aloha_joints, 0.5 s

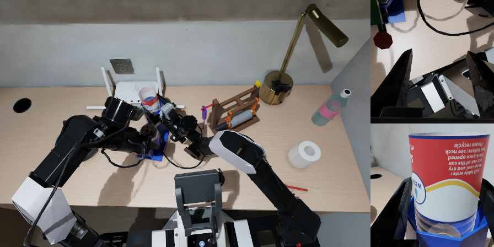R joints 48 142 -86 -77 -6 -9, 453 120 197, 74 62 27, 64 -77 0, 61. L joints -34 97 -108 71 -9 -16, 265 127 242, 19 -40 -89, -40 -87 31, 51. Camera 1 15 851, 47 -1 -88, -12 -99 -5
[-0.599, 1.692, -1.892, 1.239, -0.155, -0.275, 0.51, 0.832, 2.471, -1.502, -1.347, -0.101, -0.150, 0.61]

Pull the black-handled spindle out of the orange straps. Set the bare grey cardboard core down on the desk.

[-0.599, 1.692, -1.892, 1.239, -0.155, -0.275, 0.52, 0.832, 2.469, -1.501, -1.338, -0.103, -0.150, 0.82]
